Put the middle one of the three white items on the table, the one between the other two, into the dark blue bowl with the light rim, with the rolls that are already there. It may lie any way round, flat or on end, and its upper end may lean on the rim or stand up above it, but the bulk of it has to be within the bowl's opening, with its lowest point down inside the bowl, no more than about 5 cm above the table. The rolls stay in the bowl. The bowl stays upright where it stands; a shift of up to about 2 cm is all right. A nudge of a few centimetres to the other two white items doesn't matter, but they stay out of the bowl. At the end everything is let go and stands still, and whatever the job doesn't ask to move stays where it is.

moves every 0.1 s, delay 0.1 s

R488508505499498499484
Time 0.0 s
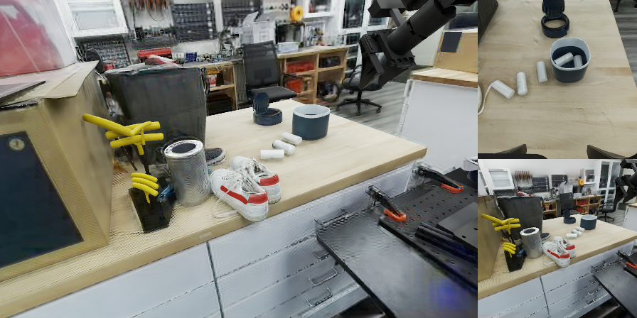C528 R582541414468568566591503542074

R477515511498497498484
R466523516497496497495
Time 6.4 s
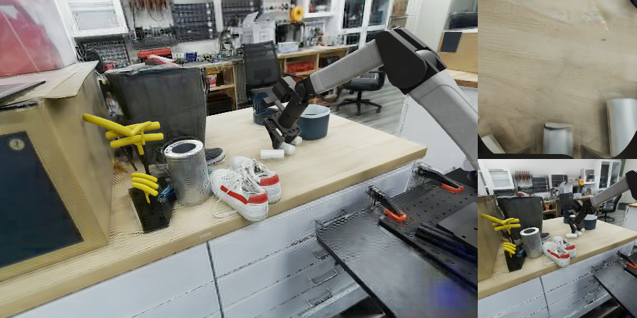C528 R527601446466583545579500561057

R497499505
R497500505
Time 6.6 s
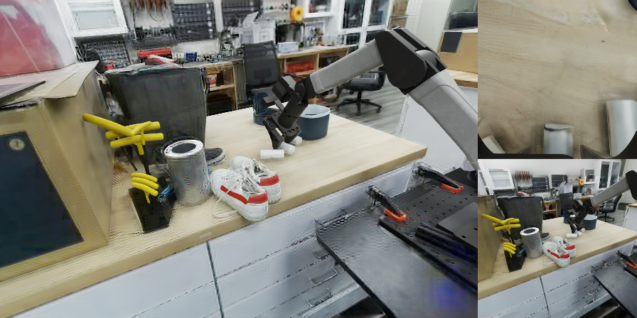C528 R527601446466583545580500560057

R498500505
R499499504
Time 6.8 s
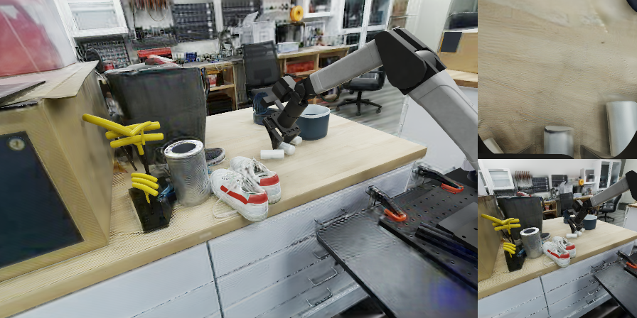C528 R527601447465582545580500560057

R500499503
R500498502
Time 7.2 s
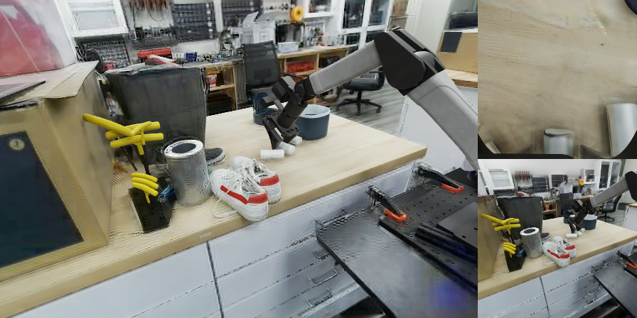C528 R526601448465582546580501560057

hold
hold
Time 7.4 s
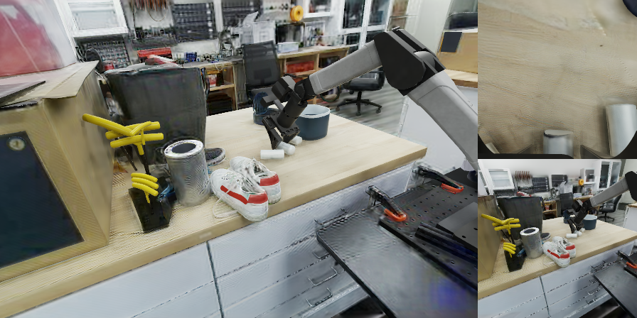C528 R526601448465581546580500559057

hold
R501500499500499500460
R501500499500499500460
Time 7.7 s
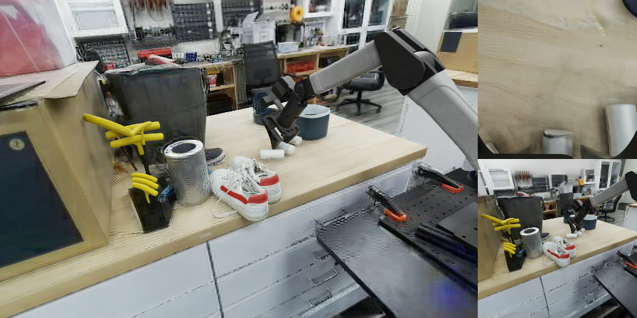C528 R526601448465581547580500559044

R501500499500500500460
R501500499499500500474
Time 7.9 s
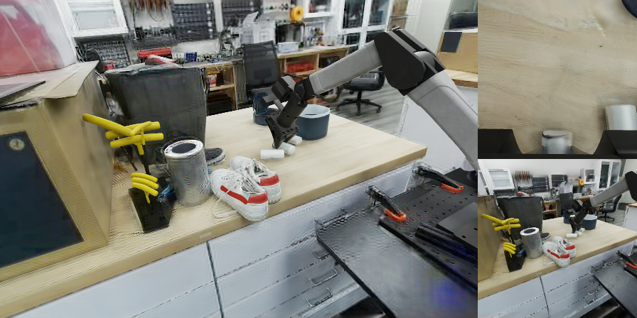C528 R526600448465581547580500559026

R501500499499499499475
R501501499499500499475
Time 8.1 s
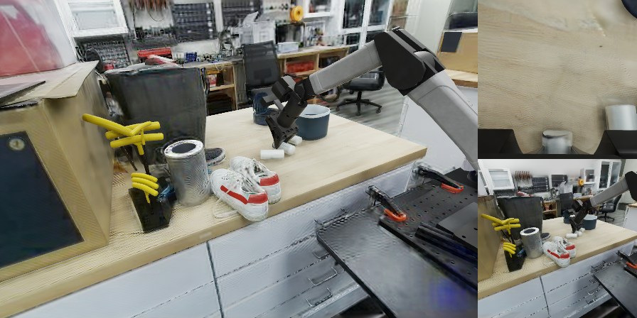C528 R526600448465581547580500559026

hold
hold
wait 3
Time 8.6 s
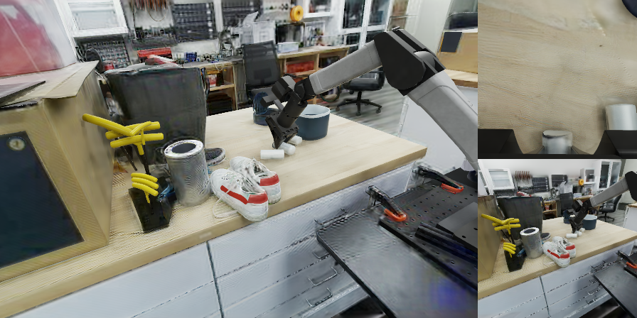C528 R526601448465582546580500559026

hold
hold
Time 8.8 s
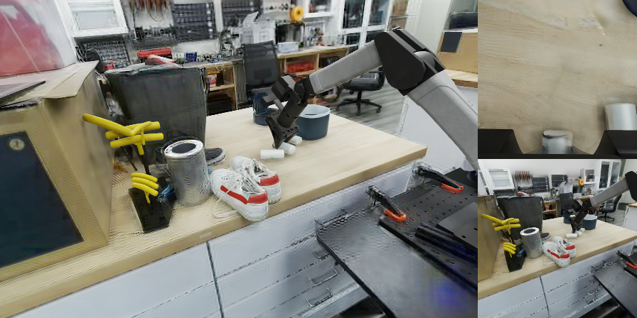C528 R526600448466582546580500559026

hold
hold
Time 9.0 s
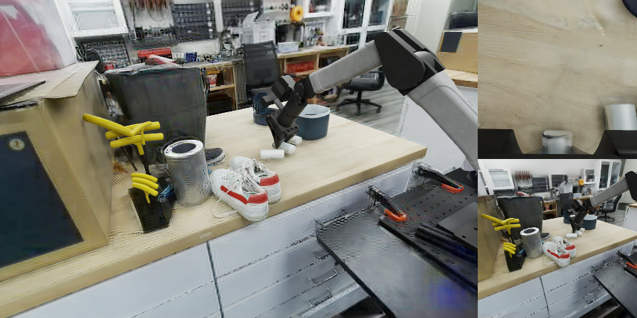C528 R526600448466582546580500559026

hold
R502479502
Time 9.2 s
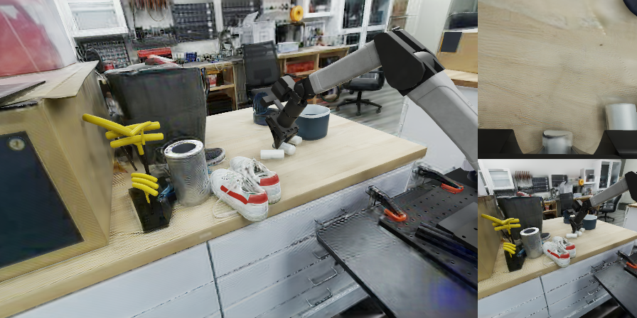C528 R526601448466582546580500559026

R505458503
R511441508501504501490
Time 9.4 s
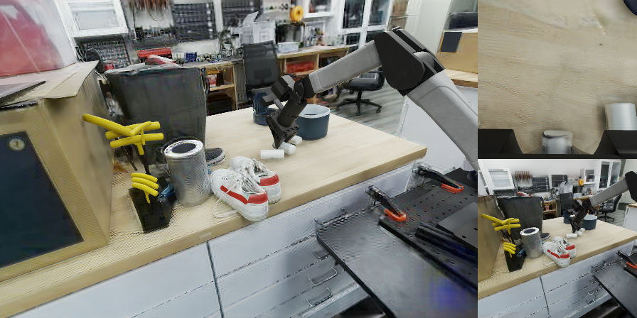C528 R526598448466583545580500559026

R516432510502507502490
R529431514502510501490
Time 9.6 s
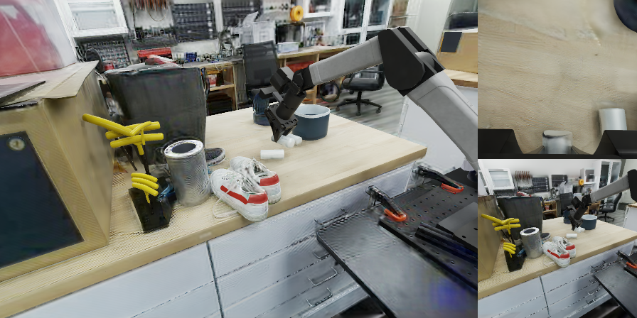C528 R526592449466582546581500559026

R539429518502513501490
R547430523502514501490
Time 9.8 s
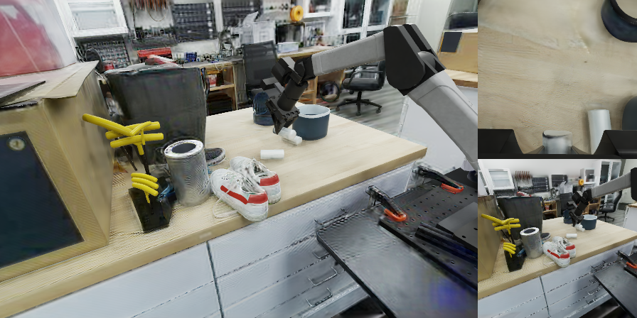C528 R528585452468582547583500556026

R551434524502514501490
R539455514501510500490
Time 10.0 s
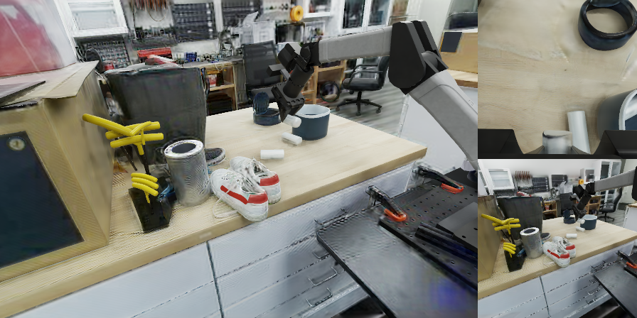C528 R534574458470580552587500550026

R524482502498506499490
R512506491495502497490
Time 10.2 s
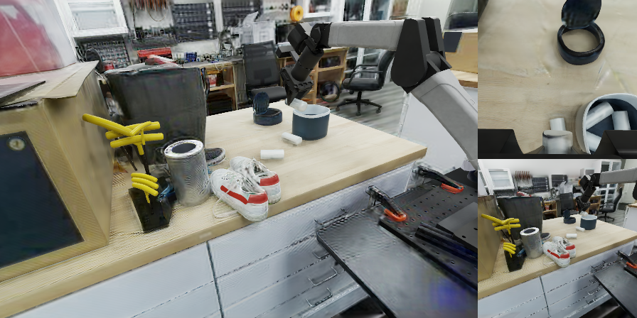C528 R541564463471577557589500545026

R504510487494500497490
R500507491496500499490
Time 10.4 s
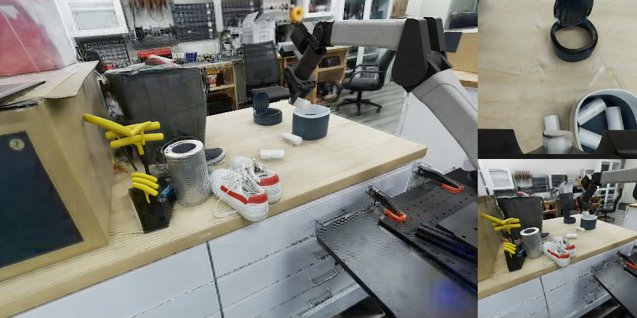C528 R543565463473579556590500543026

R499503493
R498502495
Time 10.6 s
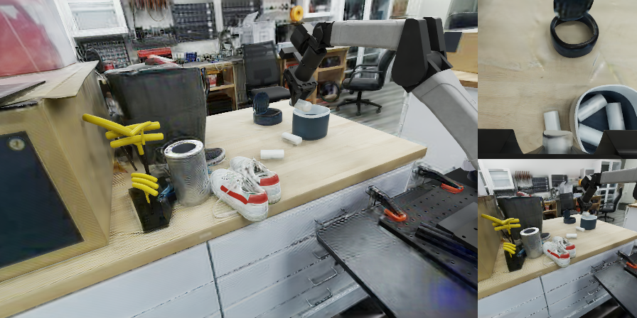C528 R543566462474580554590500543026

R498501496
R499498498
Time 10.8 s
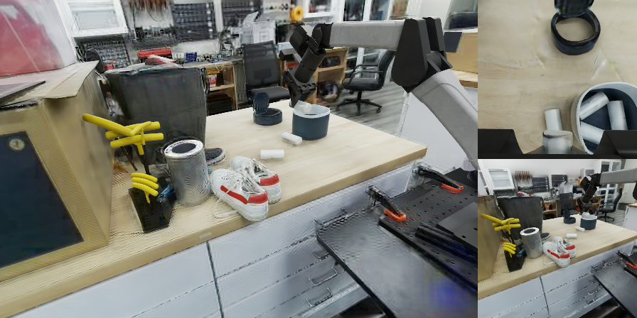C528 R543567461475581553590500543026

R499494500
R500494501
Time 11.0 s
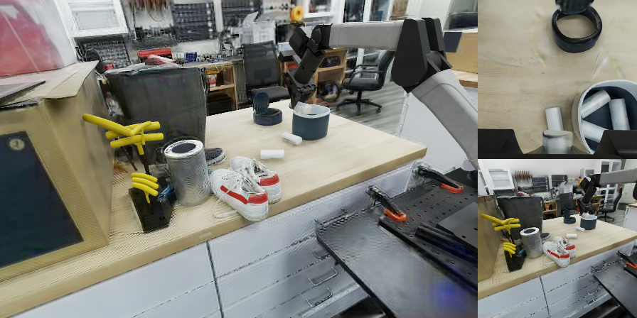C528 R543568460475581552590500543026

R500494501
R500494501
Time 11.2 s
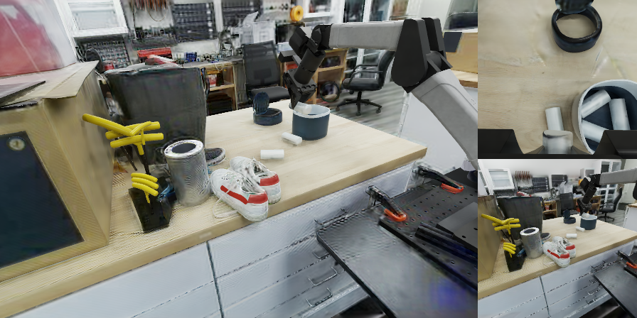C528 R543568460475581552590500543026

R500493502
R499492502
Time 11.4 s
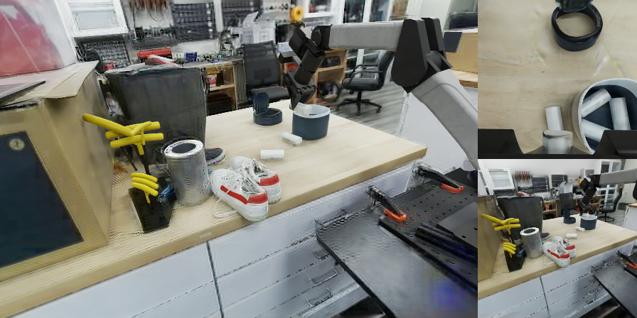C528 R543568460475582552590500543026

R500491502
R500492502
R500492502
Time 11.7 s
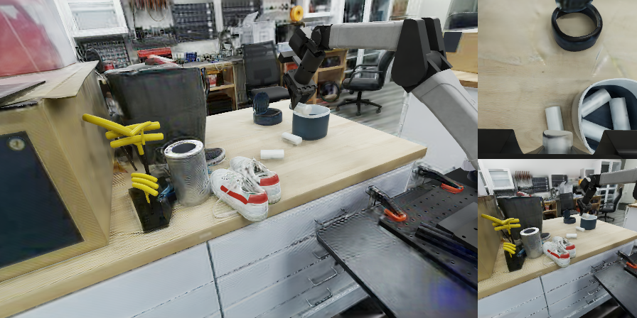C528 R543568460475581552590500543026

R500495502
R500498502
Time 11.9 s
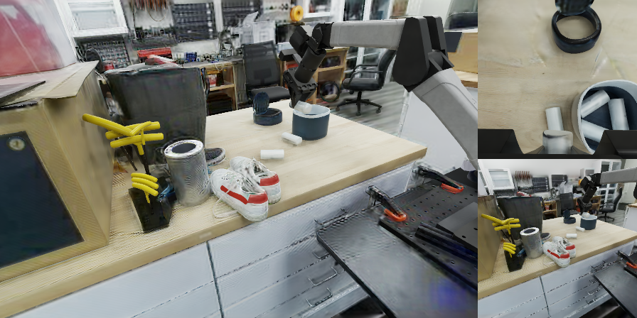C528 R543566460474581553590500543026

R500501502
R500502501
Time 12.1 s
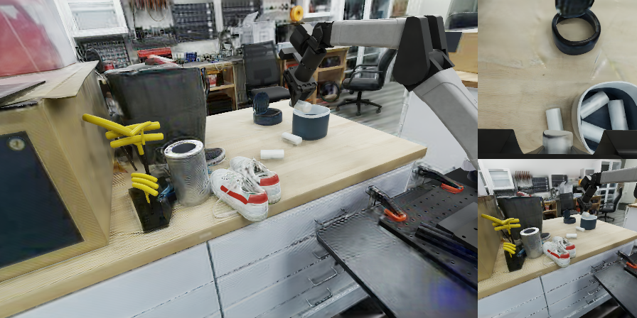C528 R543566460474580554590500543026

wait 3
R509499512501501500490
R518495524503502501490
R519495525503501501490
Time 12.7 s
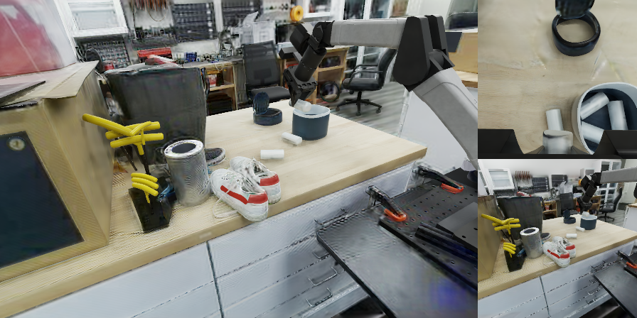C528 R543562462472578556590501543026

R527504530503502500490
R531516530501502499490
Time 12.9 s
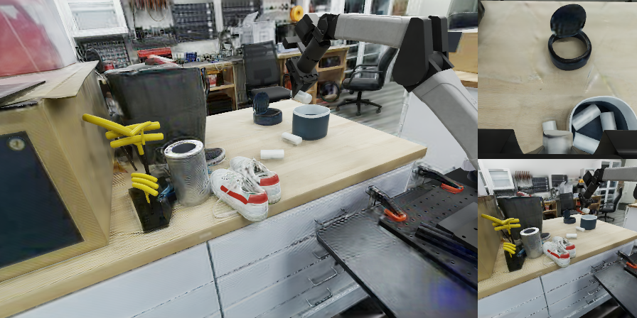C528 R545557467471574560591501542026

R523522525500501498490
R522524529501500499490
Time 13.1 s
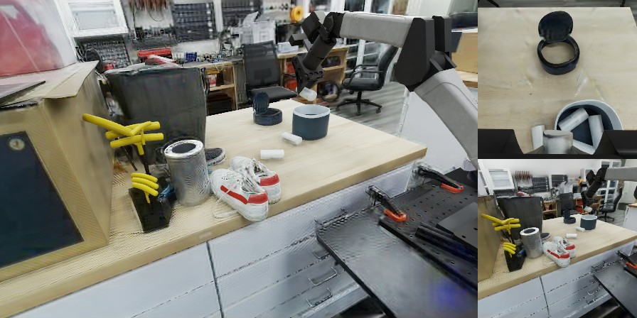C528 R551557471473573562592501539026

R521523533503500500490
R517521529
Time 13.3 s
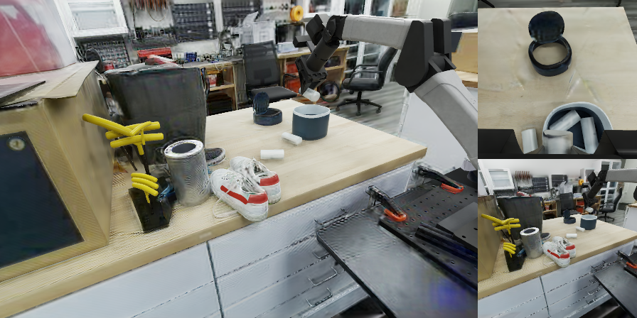C528 R554558475473573563592501538026

R515532526500500499490
R512544522497501498490
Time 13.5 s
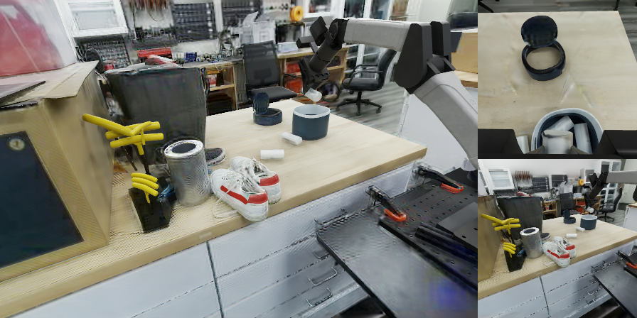C528 R558560479473571565593501537026

R506546515496500498490
R503554509493500497490
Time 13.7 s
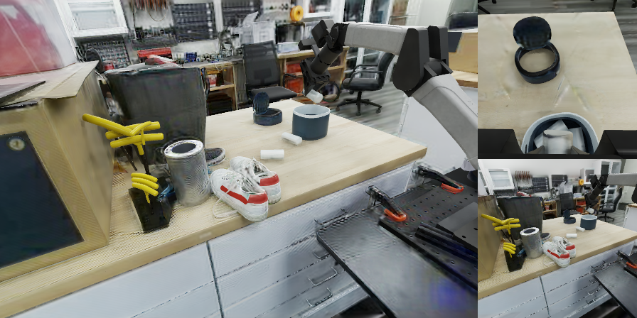C528 R559564483474571565593500536026

R502554504492500497490
R502555503492500497490
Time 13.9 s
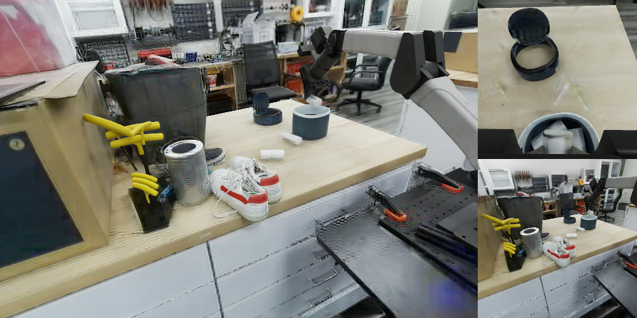C528 R559568484475572564593500536026

R503547501492500497490
R503546500493500497490
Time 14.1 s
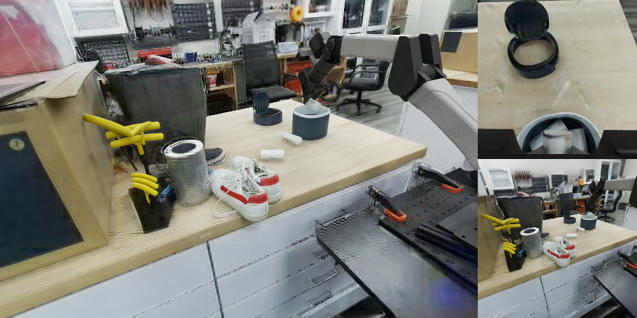C528 R559572484475573563593500536026

R503543500493500497490
R503540500494500497490
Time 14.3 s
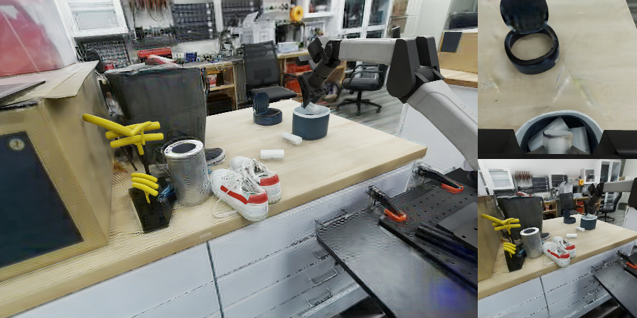C528 R559576484476575562593500536026

R503539500494500497490
R503537500494500498490
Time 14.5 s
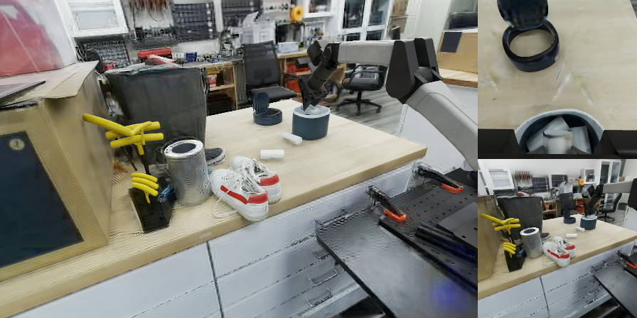C528 R559577484476576561593500536026

R504536500494500498490
R504536499494500498490
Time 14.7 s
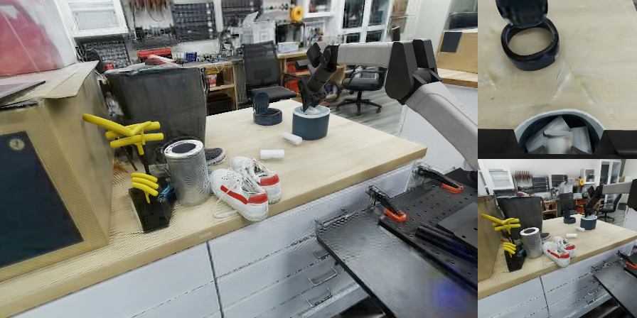C528 R559579484476576561593500536026

R504535499494500498490
R504535499495500498490
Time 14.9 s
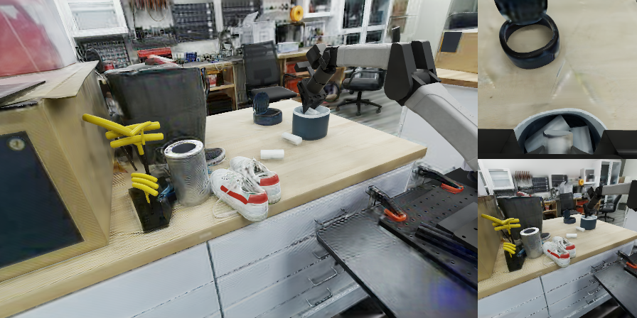C528 R559580484477576560593500536026

R504535499494500497490
R504534498494500497490
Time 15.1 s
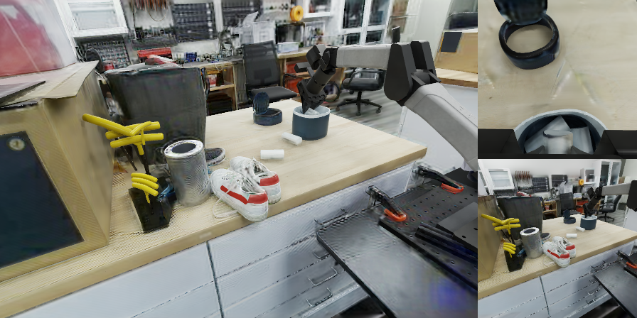C528 R559581484477576560593500536026

R504528498495500498490
R505524496495500498490
